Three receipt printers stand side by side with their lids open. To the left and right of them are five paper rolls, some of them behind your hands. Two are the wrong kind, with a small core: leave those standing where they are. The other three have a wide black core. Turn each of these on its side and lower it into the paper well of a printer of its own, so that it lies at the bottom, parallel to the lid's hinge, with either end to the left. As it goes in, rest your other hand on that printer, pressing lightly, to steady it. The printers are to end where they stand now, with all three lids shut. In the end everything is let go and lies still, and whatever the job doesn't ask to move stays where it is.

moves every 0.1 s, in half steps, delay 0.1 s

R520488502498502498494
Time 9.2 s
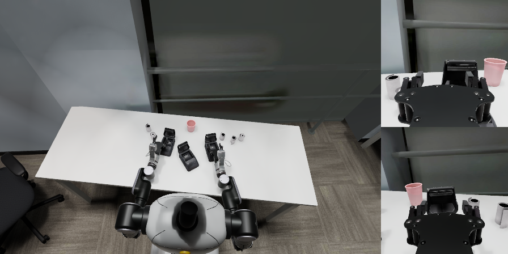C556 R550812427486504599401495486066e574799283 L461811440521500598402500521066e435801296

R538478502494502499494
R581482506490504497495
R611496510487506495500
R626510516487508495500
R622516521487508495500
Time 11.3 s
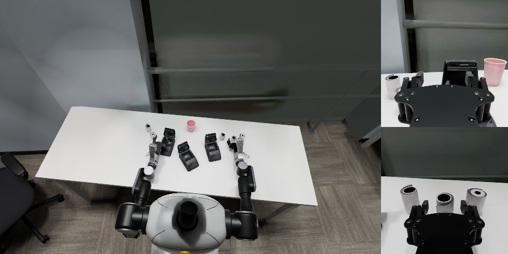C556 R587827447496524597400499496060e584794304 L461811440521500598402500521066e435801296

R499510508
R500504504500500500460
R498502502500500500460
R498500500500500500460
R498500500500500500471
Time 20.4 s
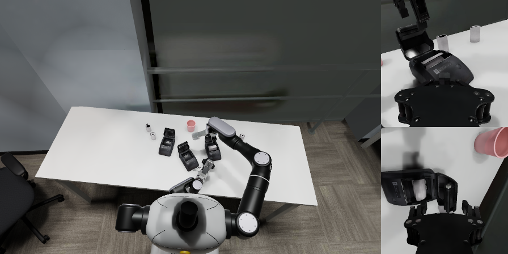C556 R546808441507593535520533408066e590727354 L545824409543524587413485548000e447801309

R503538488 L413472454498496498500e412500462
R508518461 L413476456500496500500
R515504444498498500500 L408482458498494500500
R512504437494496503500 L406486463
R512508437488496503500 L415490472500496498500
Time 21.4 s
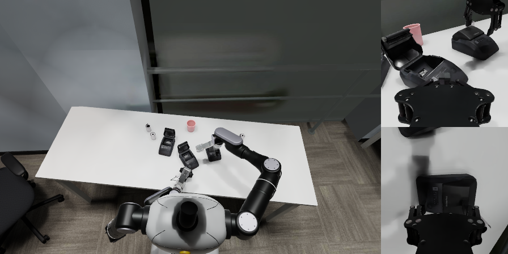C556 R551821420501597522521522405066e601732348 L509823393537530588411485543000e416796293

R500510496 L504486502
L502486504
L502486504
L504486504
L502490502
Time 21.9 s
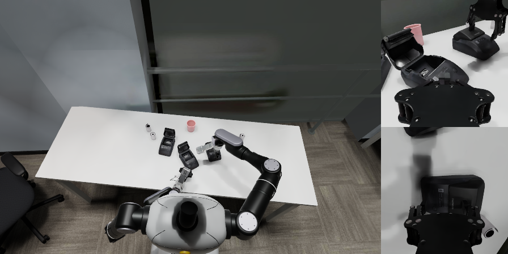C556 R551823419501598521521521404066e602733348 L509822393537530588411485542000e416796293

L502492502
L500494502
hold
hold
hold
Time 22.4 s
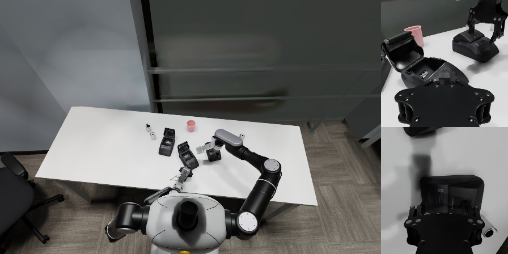C556 R551823419501598522521521405066e603733347 L509821393537529588411486542000e416796293

hold
R502490502501506510494
R502478502504510518494
R511464507507518531500
R513456513508522541500
R530462521510526543500
R530470525510526543500
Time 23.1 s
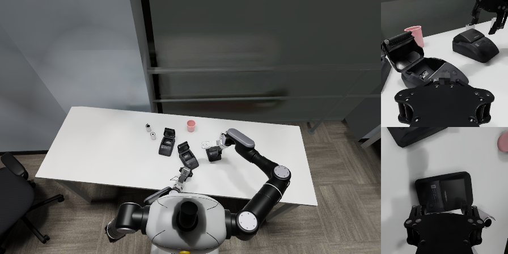C556 R554816421480594528501529404061e612735339 L509821393537529588411486542000e416796293

R536480525508526543500
R541486528510526543500
R545494530510526543500
R545498530508526543500
R545502532508526543500
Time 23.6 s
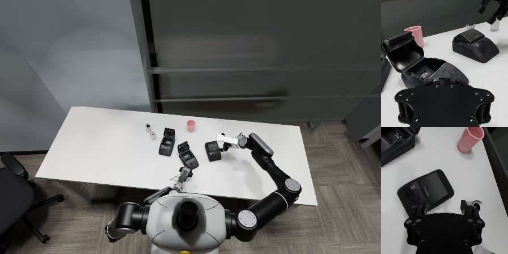C556 R562812428453577544468531411061e621741327 L509821393537529588411486542000e416796293

R547506532508526541500
R545512532508526541500
R543512534508528543500
R539518534508528543500
R535522535508526541500
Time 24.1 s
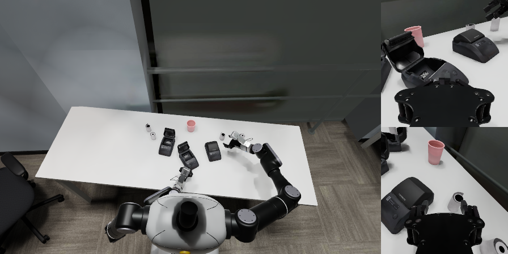C556 R572812437440551562438519424061e621749322 L509821393537529588411486542000e416796293

R527524532508524539500e472562501
R519524528508524539500e466564501
R506520518507518531500
R501518510504512522500
R499504506503506512500
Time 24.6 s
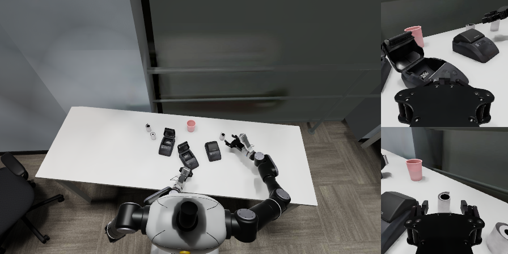C556 R576817443441527576421501438061e615762322 L509821393537529588411486542000e416796293

hold
R500496502
R500496504
R500496504
R498496502
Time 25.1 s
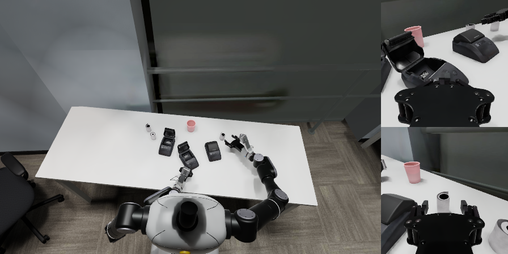C556 R576818444441524577420499440061e614764322 L509821393537529588411486542000e416796293

R500494502
R500496502
hold
hold
hold
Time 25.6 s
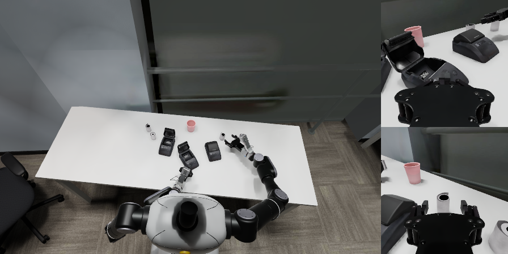C556 R576818444441524577420499440061e613764323 L509821393537529588411486542000e416796293

R487510515
R477522530
R466536539
R468544545
R475540534
R486530525
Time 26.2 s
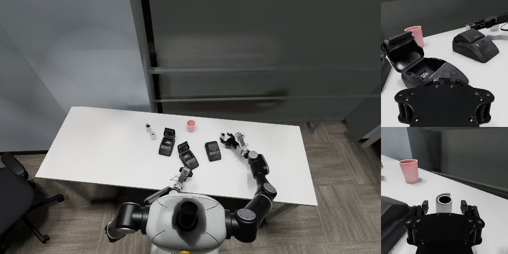C556 R569825452441523577421499439061e602768331 L509821393537529588411486542000e416796293

R499520512
R499512506
R502506502500500498460
R500504500500500498460
R500502500500500500460
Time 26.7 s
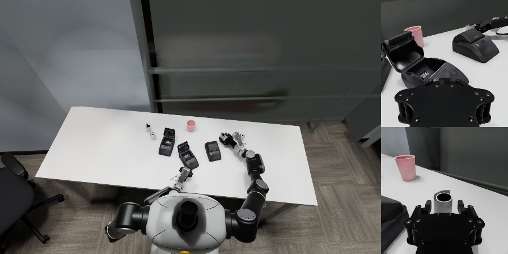C556 R568828455441524577420499440040e595770336 L509821393537529588411486542000e416796293

R500502498498500500471
R500502498498500500475
R500502498500500498475
R500502500500500500475
hold
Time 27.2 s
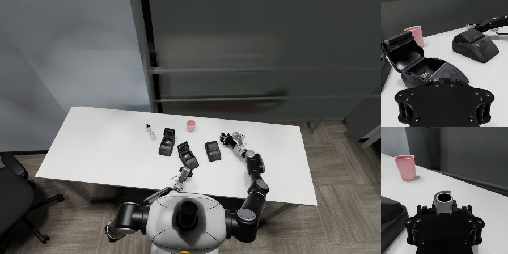C556 R568828455441524577420499440026e595769336 L509821393537529588411486542000e416796293

hold
hold
hold
R498480496499494490490
R495458492498486480490
R476430478497476468490
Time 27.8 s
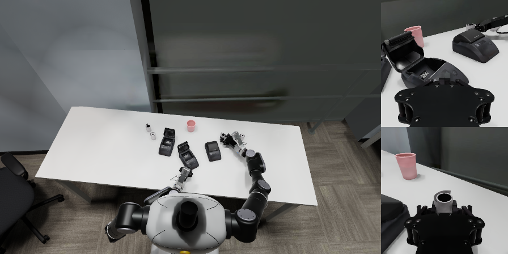C556 R568827454441528575422502438026e599767335 L509821393537529588411486542000e416796293

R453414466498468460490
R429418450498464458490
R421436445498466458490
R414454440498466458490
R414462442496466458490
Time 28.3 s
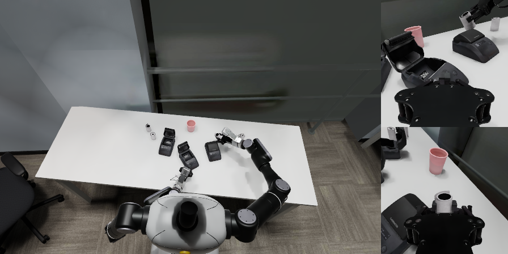C556 R556812443439555557446524419019e614751331 L509821393537529588411486542000e416796293

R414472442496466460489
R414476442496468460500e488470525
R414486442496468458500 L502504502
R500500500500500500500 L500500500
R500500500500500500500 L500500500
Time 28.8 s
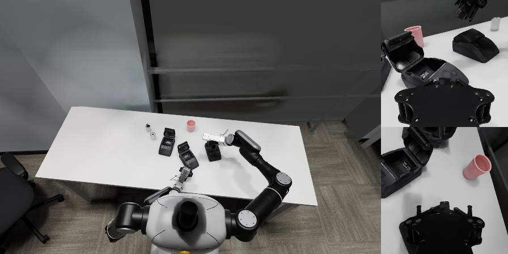C556 R537808430448575540477533409000e613743336 L509821394537529588410486542000e416796293

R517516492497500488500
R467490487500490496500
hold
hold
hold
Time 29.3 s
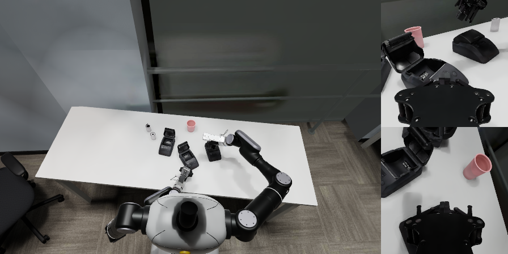C556 R538809429450577540478533408000e614743335 L509821394537529588410486542000e416796293

hold
R516498504500502504540
R537498511501504508540
R570504520501510512540
R589510524501512516532
R599514527500512516519
R599516527500512516509
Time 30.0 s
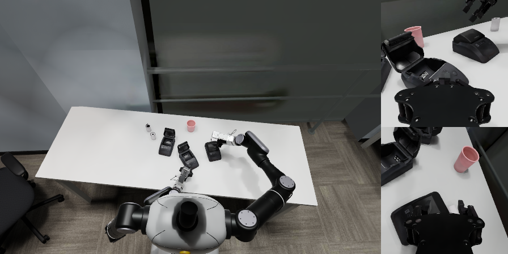C556 R552809434445571543471532410054e617744332 L509821394537529588411486542000e416796293

R585514526501512516500
R576516523500512516500
R552512517499508512500
R535510513501506508500
R513506505
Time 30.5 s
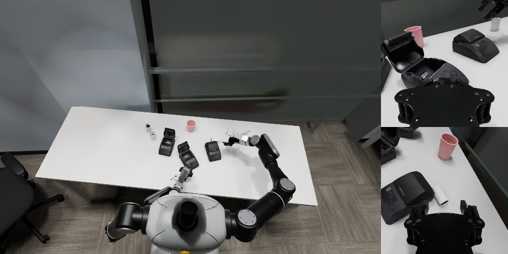C556 R569811439440563549460529413059e617746330 L509821394537529588411486542000e416796293

R506504501
hold
hold
hold
R493502507499494490481
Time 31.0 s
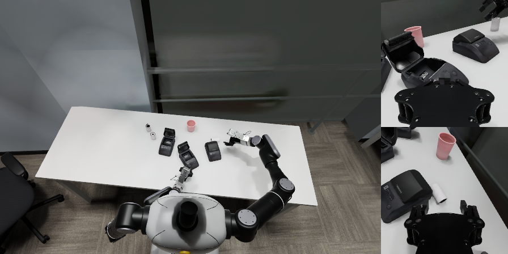C556 R571812440440563549459528413059e616747331 L509821394537529588411486542000e416796293

R485504513498488482481
R474508525497480470487
R473518529496476458500
R466524527496474456500
R470528523498474456500
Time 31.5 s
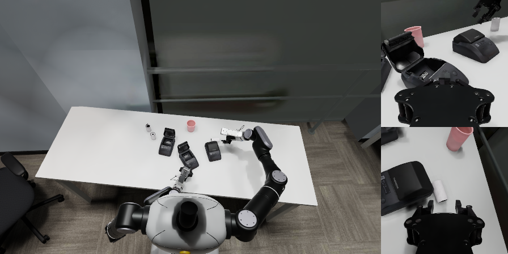C556 R565816444451578538481533408041e608744340 L509821394537529588411486542000e416796293

R482530518498474456500
R485528513496476458500
R493518511497482470500
R497512506498486478500
R504506504499494488500
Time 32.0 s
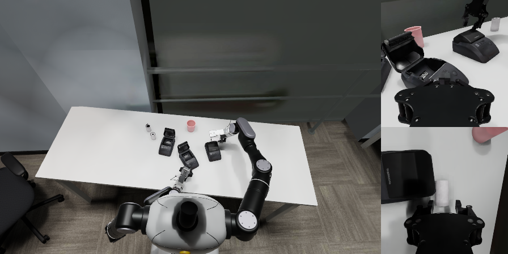C556 R561823447472592528511532406041e594741351 L509821394537529588411486542000e416796293

hold
R504500502
hold
hold
hold
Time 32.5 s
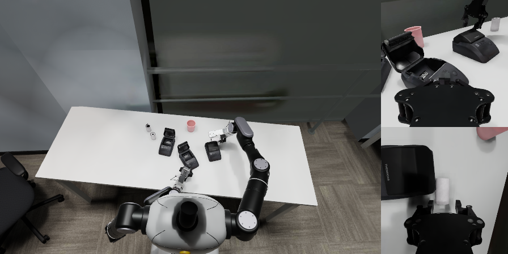C556 R561824447475593527514531406041e591741353 L509821394537529588411486542000e416796293

hold
R496510502
R495522507
R493536509
R493546509
R495542507
R496534504
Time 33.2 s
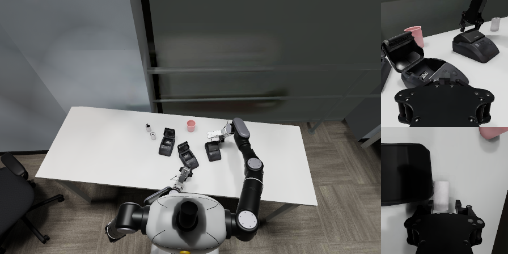C556 R559830449475593527514531406041e585744354 L509821394537529588411486542000e416796293

R500522504
R500516502
R502510502500502500489
R502508500500502500489
R500506498500500500463
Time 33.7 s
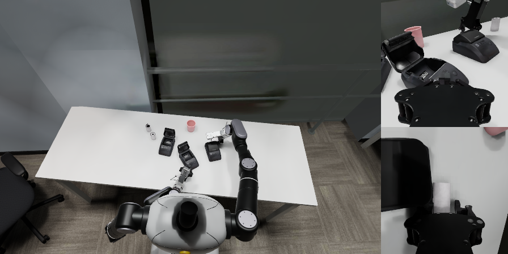C556 R558833450475593527514531406035e579747355 L509821394537529588411486542000e416796293

R500506498500500500469
R500504498500500500475
R500504498500500500476
R500504498500500500476
R500504498
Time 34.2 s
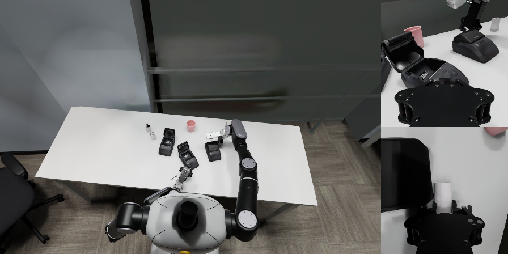C556 R558834450475593527514531406025e579747355 L509821394537529588411486542000e416796293

R500504498
hold
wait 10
R508480503498494500490
R517458508496490500490
R506416503496486500490
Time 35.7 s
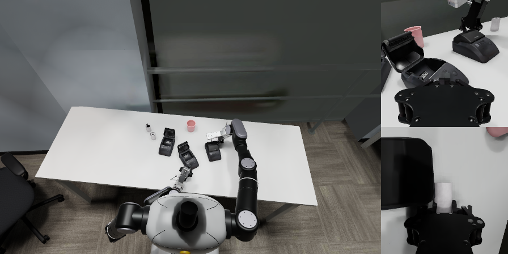C556 R559832449474593525517530406025e579746355 L509821394537529588411486542000e416796293

R489390493496484502490e556442499
R456396464494478503490 L502504502
R428418442494478503490 L503508506
R404450421492478505490 L507512509
R395470413492480505490 L507514511
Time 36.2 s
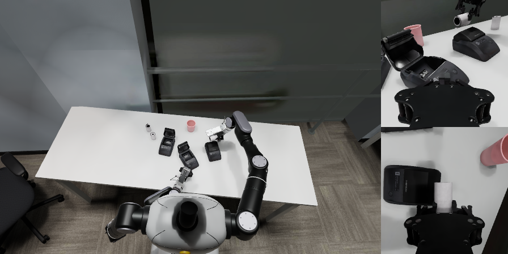C556 R551813441470594514530524408025e589736354 L509823394537529588411486542000e417796293

R389488412492480503490 L507514509
R390496416492482503490 L505512508
R390506422492484505490 L504506504
R391514428490486505490 L504504502
R402524441490488503490e461502518 L504506502
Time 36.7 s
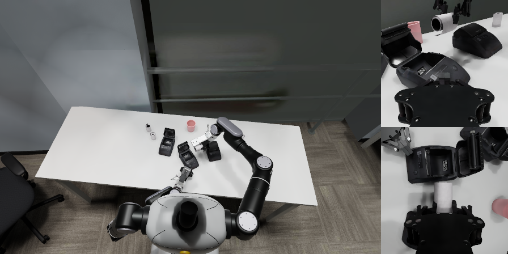C556 R524813420466594503543518411025e592735353 L510826396537529588410486542000e418797294

R415528456490490503490e456504518 L502510502
R448526481494494501490 L502508502
R468522499496498502490 L502508502
R486514505 L500508500
R496504502 L500508500
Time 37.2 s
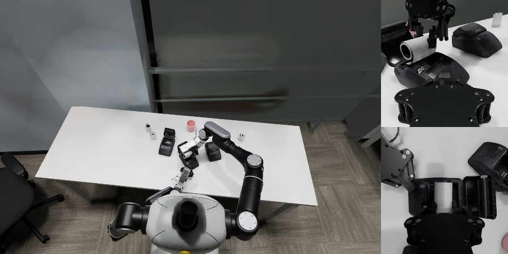C556 R508819412464593495548513413025e584737356 L510827396537528588410486542000e419797294

R500496502 L500506500
R500496502 L500506500
R498496502 L500506500
R500496502 L500506500
R500496502 L500506500
R500496502 L500506500
L500506500
L500506500
L500506500
L500506500
L500506500
R500510502 L500506500
R502518504500498500490 L500506500
R504522502 L500506500
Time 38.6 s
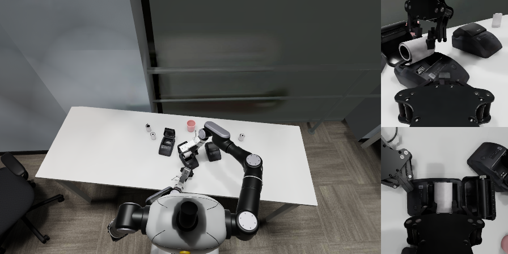C556 R508820413463593495548514413025e583738356 L511827396537528589410486542000e419797294

R506522501 L500506500
R502520500501500494490 L500506500
R500520500505500489490e486488505 L500506500
R498526498507498487490e484488505 L500506500
R500530500507498487490 L500506500
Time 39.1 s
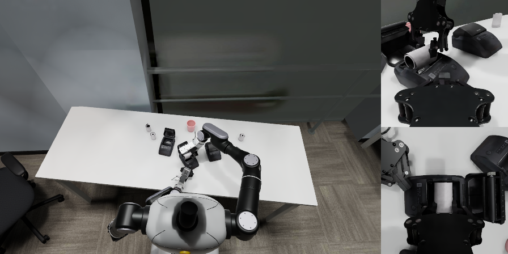C556 R509825413467595496549513414025e581738357 L511827396537528589410486542000e419797294

R500524498505500489490 L498506500
R500516498505500491490 L498506500
R500508498 L500506500
R500504498 L500506498
L498506498
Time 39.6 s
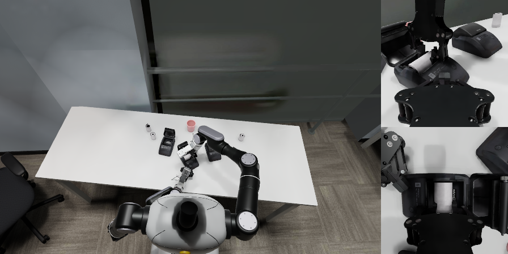C556 R508828413474597500550514414025e578738358 L511827396537528588410486542000e419797294

L498506500
L498506500
L500506500
L500506498
L498506498
L498506500
L498506500
L498506498
L498506498
L498506500
R500500500500500500517 L498506500
R500500500500500500517 L498506498
R500500500500500500515 L498506498
L498506500
L498506500
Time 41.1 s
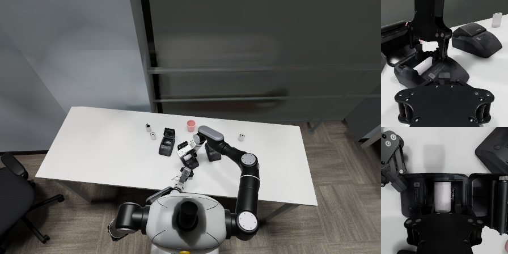C556 R508828414474597501550514415040e578737358 L511827396537528588410486542000e419797294

L498506498
L498506498
R502476496 L498506500
R503450492 L498506500
R491412489513502493510 L498506498
R477388488529506487510 L498506498
